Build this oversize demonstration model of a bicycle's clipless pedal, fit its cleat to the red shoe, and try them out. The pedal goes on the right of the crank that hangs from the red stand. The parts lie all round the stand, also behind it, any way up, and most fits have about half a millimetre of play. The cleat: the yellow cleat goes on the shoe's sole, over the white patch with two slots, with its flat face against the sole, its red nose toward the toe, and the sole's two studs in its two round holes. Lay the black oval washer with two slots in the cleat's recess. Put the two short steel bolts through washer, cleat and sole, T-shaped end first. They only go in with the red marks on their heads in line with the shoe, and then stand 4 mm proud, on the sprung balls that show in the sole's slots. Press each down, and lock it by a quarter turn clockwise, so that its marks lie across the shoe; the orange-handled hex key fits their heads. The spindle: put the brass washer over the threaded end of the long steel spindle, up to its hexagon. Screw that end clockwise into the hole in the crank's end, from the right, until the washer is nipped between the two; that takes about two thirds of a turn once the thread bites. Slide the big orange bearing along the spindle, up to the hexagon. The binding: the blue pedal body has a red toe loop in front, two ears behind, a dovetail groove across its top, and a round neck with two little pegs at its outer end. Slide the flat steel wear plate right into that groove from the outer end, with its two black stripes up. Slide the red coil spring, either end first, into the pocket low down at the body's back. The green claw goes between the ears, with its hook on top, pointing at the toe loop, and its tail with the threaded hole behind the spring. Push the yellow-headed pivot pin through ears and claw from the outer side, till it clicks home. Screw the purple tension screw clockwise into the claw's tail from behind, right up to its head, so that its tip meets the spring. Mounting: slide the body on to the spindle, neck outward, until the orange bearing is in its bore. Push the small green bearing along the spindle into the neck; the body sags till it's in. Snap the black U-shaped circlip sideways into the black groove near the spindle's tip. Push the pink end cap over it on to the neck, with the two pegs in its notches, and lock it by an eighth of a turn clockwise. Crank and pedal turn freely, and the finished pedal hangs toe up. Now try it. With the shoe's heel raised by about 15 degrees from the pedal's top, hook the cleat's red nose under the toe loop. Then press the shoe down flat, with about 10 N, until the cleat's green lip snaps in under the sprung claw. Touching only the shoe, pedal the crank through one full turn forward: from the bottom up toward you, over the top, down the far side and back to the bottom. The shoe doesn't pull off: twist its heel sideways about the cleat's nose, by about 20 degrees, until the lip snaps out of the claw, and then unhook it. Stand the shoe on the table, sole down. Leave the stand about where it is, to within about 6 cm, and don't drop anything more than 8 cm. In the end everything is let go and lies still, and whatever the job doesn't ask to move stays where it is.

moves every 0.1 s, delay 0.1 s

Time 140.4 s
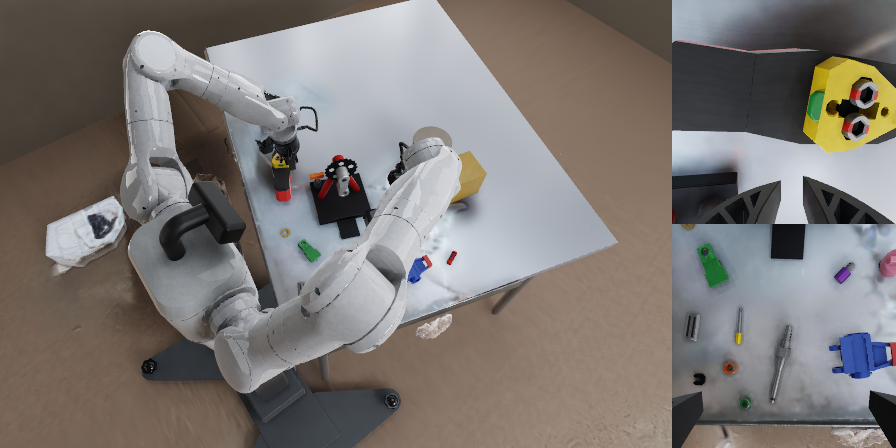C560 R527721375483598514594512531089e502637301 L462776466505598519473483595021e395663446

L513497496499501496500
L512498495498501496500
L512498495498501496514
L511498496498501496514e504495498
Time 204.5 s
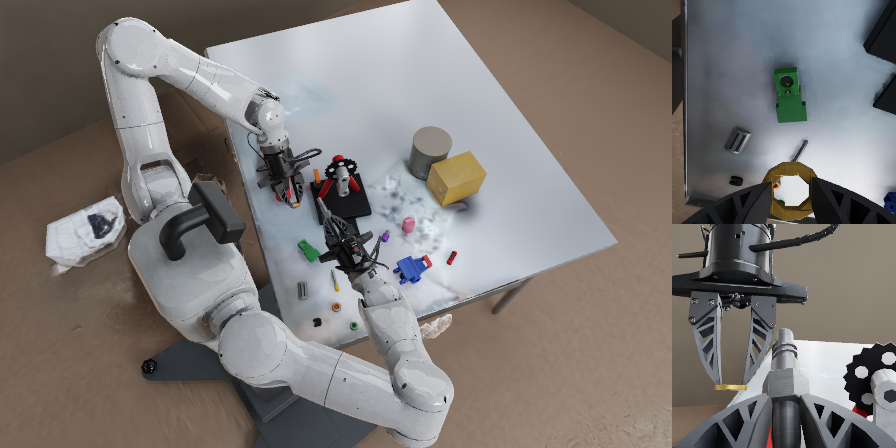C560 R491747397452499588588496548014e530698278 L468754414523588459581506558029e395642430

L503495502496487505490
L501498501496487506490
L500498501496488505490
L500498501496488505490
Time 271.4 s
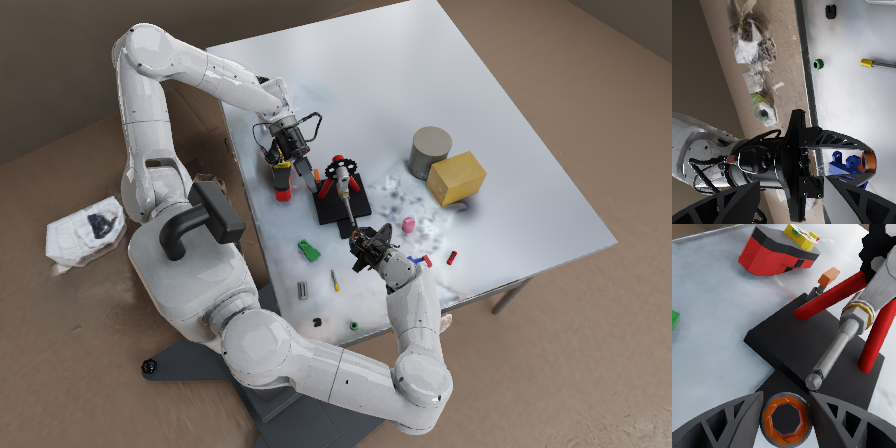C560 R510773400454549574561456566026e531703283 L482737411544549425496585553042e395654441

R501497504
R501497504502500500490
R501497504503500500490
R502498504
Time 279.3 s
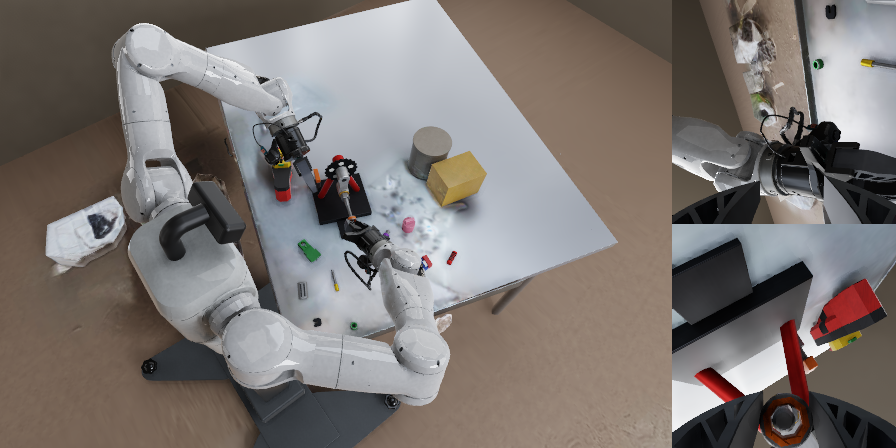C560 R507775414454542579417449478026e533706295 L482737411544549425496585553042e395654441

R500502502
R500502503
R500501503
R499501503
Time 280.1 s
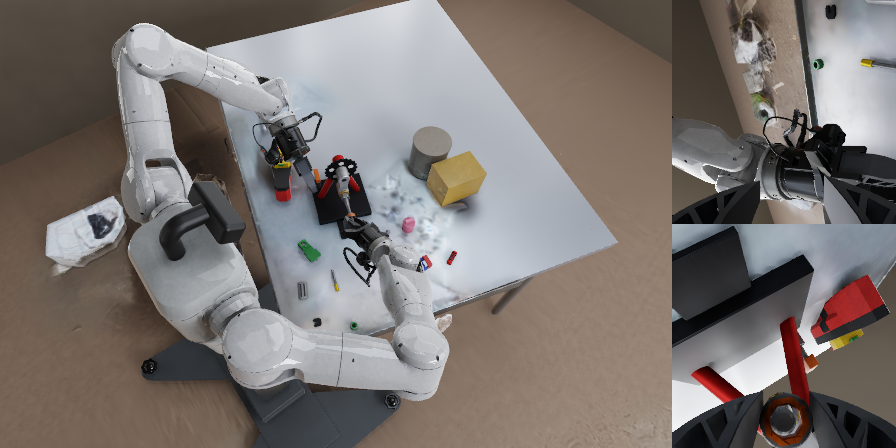C560 R506775416454542579416449478026e533706297 L482737411544549425496585553042e395654441

R500502503
R500501503
R499501503
R500501502
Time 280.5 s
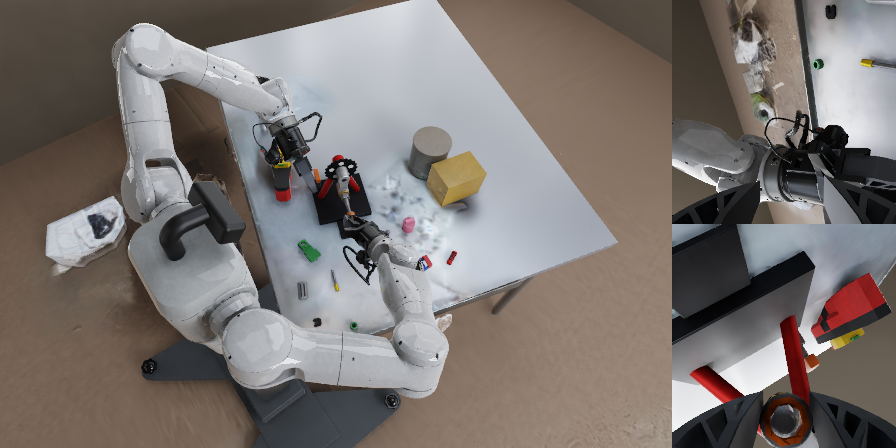C560 R506775417454542579417449478026e533706298 L482737411544549425496585553042e395654441

R500502502
R500502502
R500501503e500497505
R500501503e500497506
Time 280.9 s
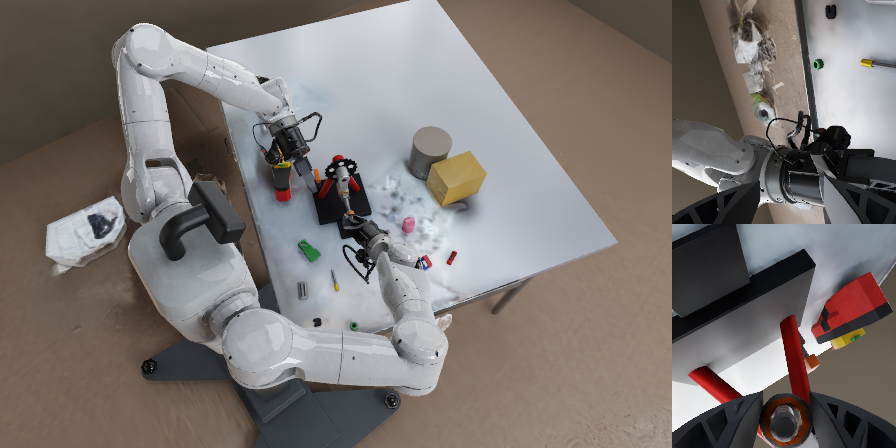C560 R505775418454542579417449479026e533706299 L482737411544549425496585553042e395654441

R500501503
R500501502
R501500502
R501500503
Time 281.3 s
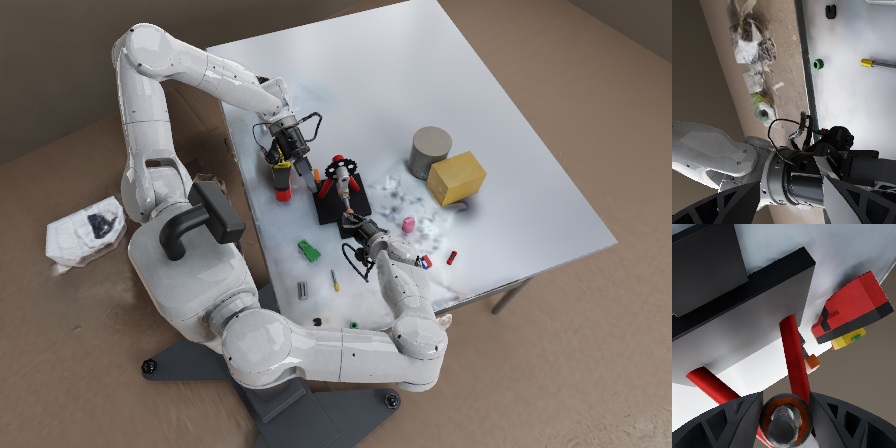C560 R505775419454542579417449479026e533706301 L482737411544549425496585553042e395654441

R500500504
R500500504
R500501503
R501501502
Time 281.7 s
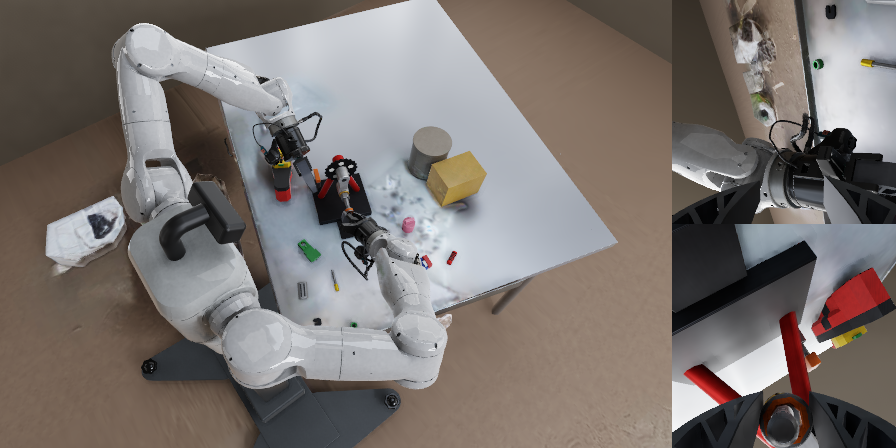C560 R505775421454542579417449478026e533706302 L482737411544549425496585553042e395654441

R500501502
R500501503
R499501503
R500502503
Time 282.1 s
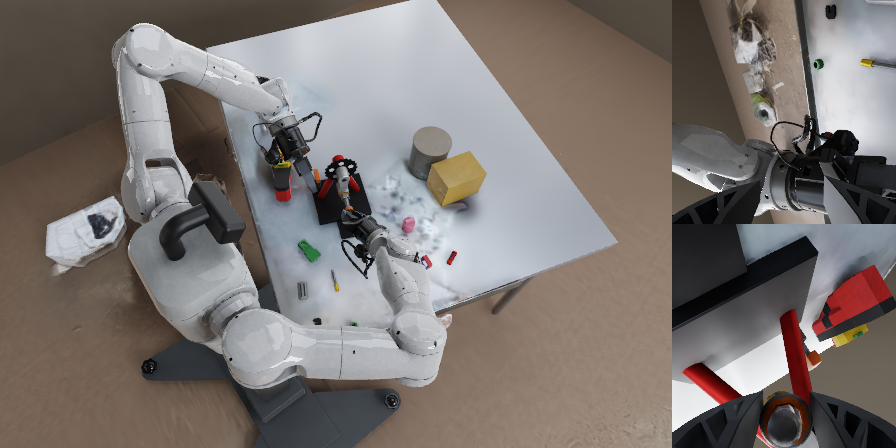C560 R505775422454542579416449478026e533706303 L482737411544549425496585553042e395654441

R500502503
R500501502
R499501502
R500501502
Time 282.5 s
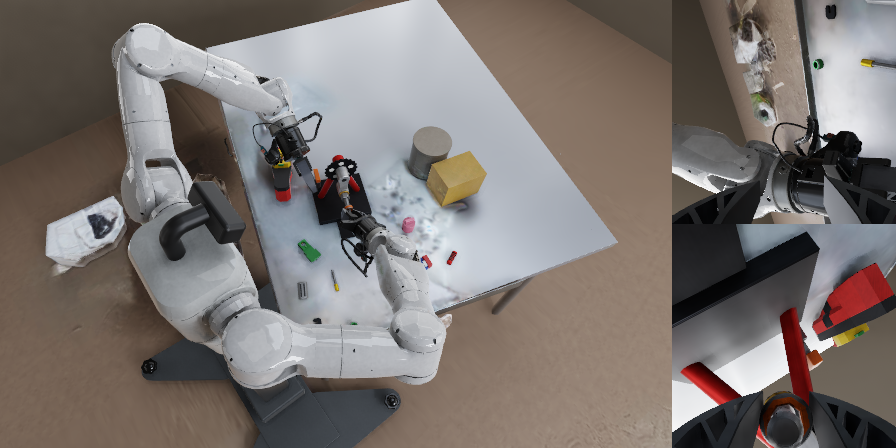C560 R504775423454542579417449478026e533706304 L482737411544549425496585553042e395654441

R500501503
R500501503
R499502503
R500502502
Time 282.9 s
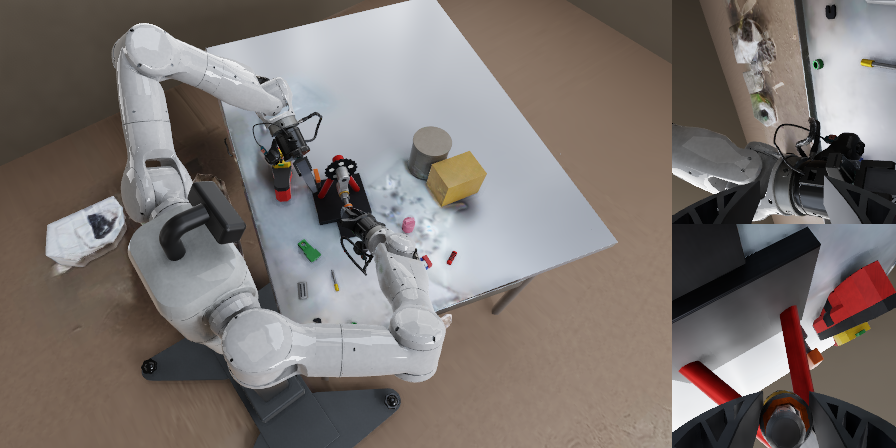C560 R504775424454542579416449478026e533706305 L482737411544549425496585553042e395654441

R500501502
R500501503
R499501503
R499501503
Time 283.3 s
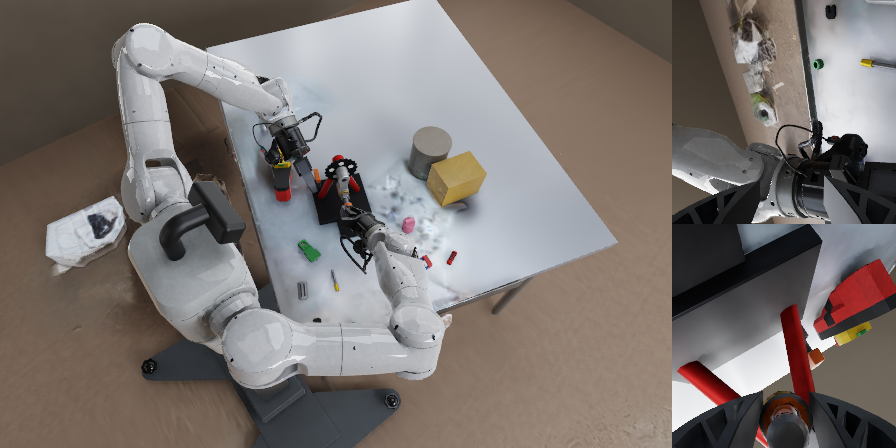C560 R504775425455542579416449479026e533707306 L482737411544549425496585553042e395654441

R499501503
R500501502
R500500502
R500500503
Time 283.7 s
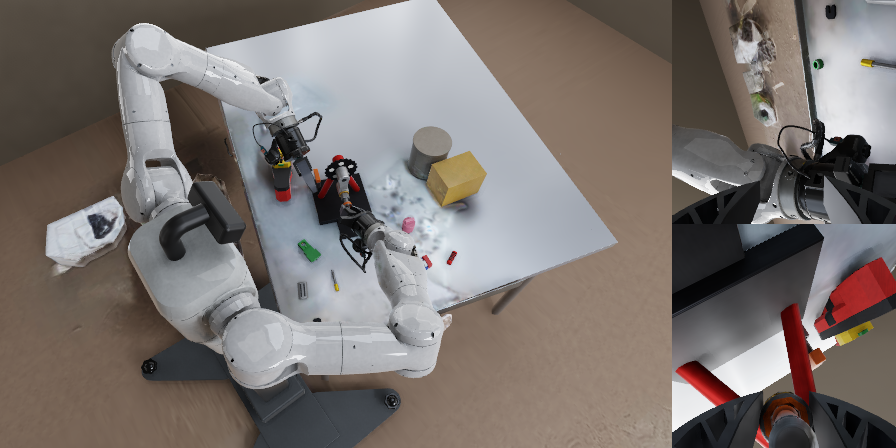C560 R504775426455542579416449479026e532707307 L482737411544549425496585553042e395654441

R499500504
R499500504
R499500503
R500500502
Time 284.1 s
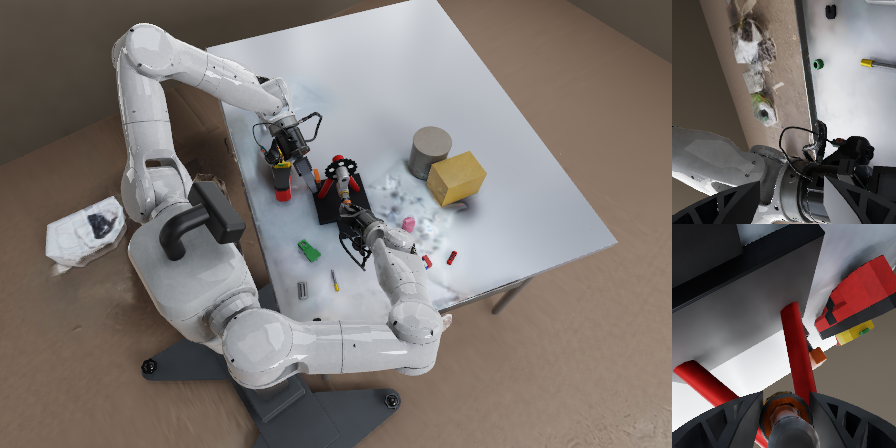C560 R503775427455542579416449479026e532707308 L482737411544549425496585553042e395654441

R500500502
R500500503
R500500503
R500500503
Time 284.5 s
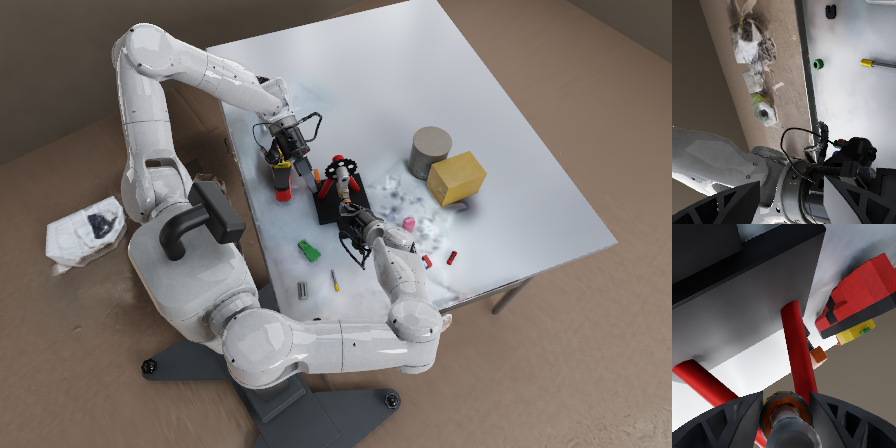C560 R503775428455542579416449479026e532707309 L482737411544549425496585553042e395654441

R500500503
R499500503
hold
hold
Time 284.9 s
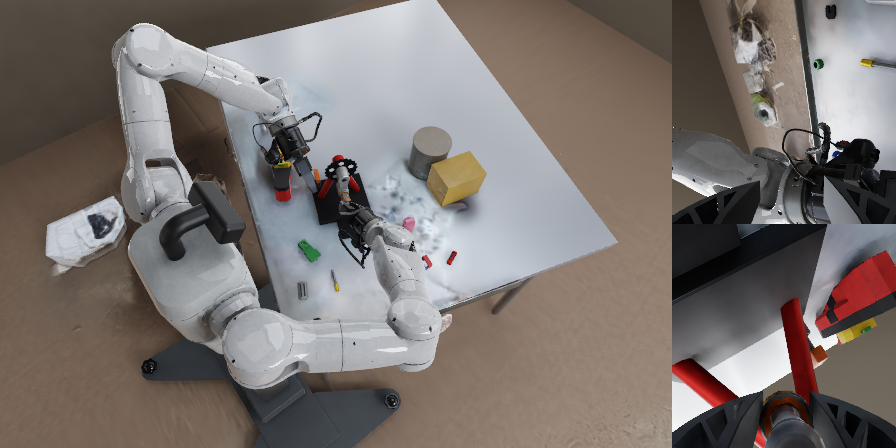C560 R503775429455542579416449479026e532707310 L482737411544549425496585553042e395654441

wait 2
R501500500500500500518
R501500500500500500518
R500500500500500500515
hold
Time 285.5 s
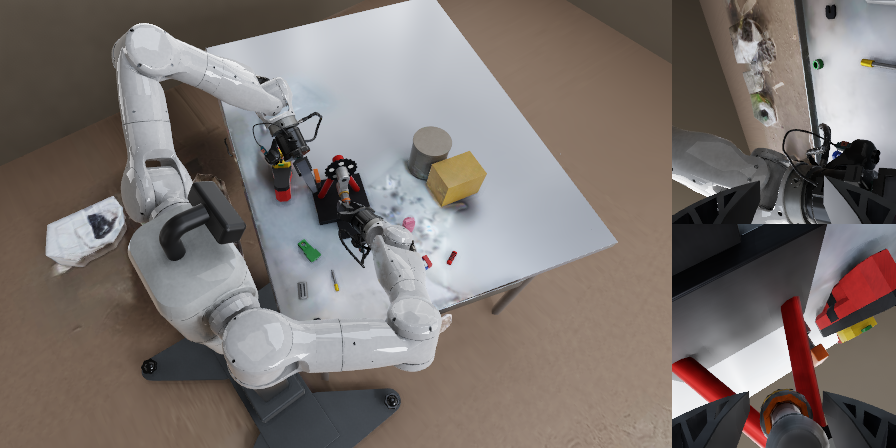C560 R503775430455542579416449479041e532708310 L482737411544549425496585553042e395654441

hold
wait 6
R503499495
R505496490
R508495487
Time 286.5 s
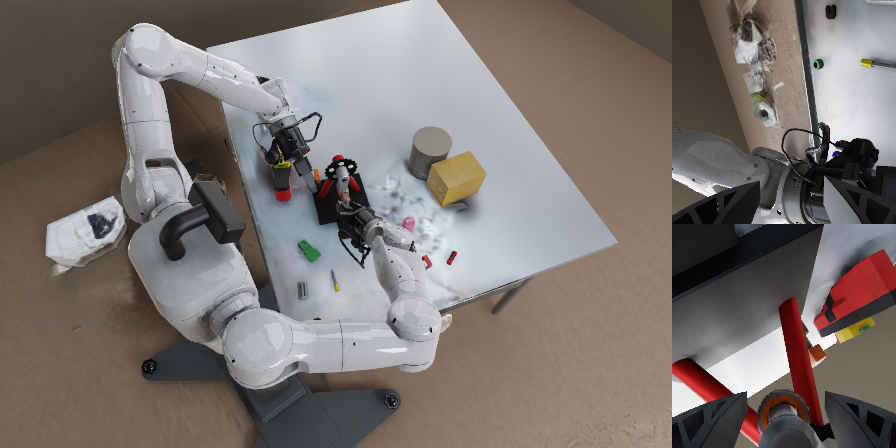C560 R503775429454542579417449479042e532707309 L482737411544549425496585553042e395654441

R508494487
R508495487
R508495487
R508495487
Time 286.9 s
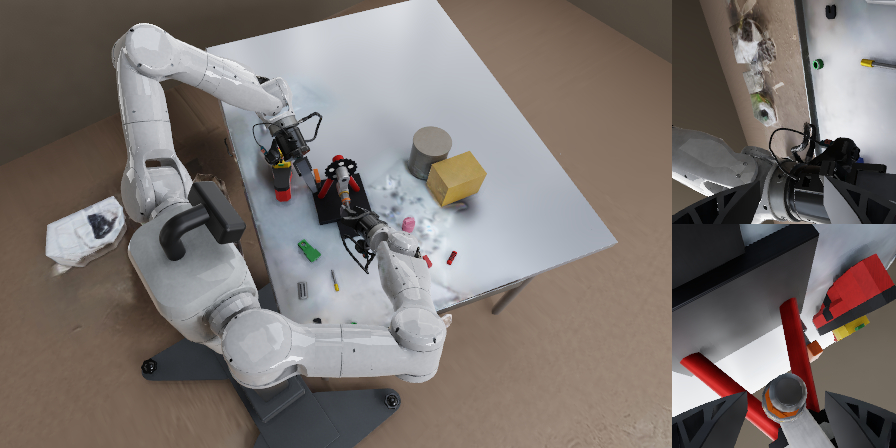C560 R506772424454542579417449479042e533705304 L482737411544549425496585553042e395654441

R506496490
R506496490
R506496488
R508495486
